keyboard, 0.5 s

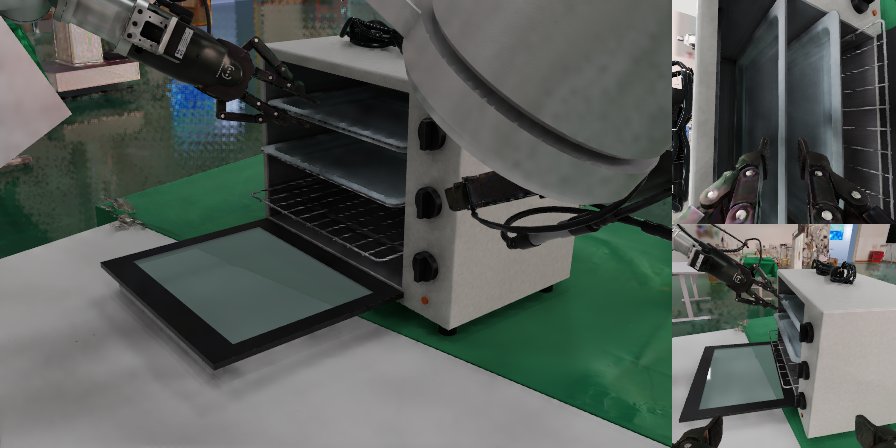R 149 239 656, -41 47 78, 89 0 46, 119. L -45 238 985, 85 48 20, -41 86 -32, 26. Camera 485, 0 38 93, 100 0 0

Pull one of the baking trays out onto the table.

L> d33 f17 w7 x1
